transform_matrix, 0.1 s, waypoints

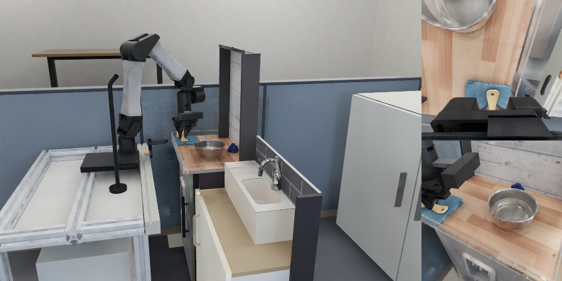R 228 165 24, 1 -8 -100, -98 -18 1, 16. Camera 60 -1279 486, 19 93 -32, 98 -20 0
matrix: 0.179 -0.984 0.008 0.228 -0.980 -0.179 -0.081 0.165 0.082 0.006 -0.997 0.024; gripper: 0.016

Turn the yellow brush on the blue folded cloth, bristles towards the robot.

matrix: 0.179 -0.984 0.009 0.228 -0.979 -0.179 -0.093 0.165 0.093 0.008 -0.996 0.026; gripper: 0.010
